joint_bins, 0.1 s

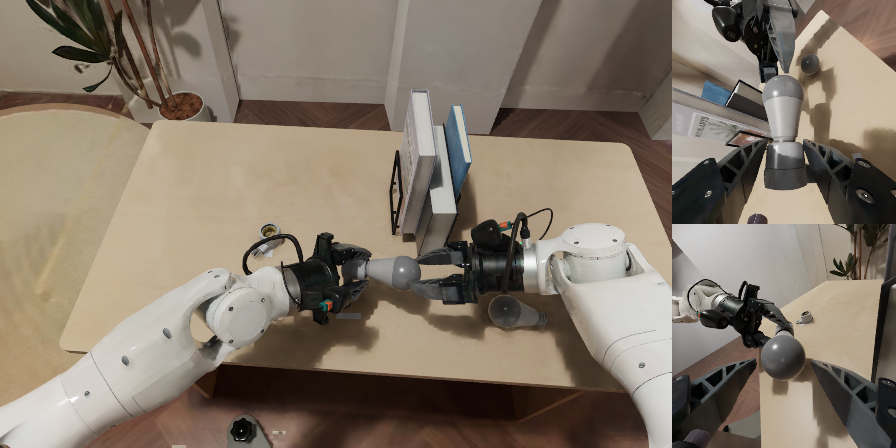R joints -29 -62 19 -38 55 15 76, 522 -51 140, -2 92 -38, 88 -16 -44, 73. L joints 56 -46 -36 -94 9 3 -24, 527 38 121, 59 -66 -47, -66 -5 -75, 41. Camera 175 23 770, 55 10 -83, 17 -99 0

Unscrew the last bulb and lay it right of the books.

127 126 128 128 128 128 126 222 128 128 128 128 128 128 128 0
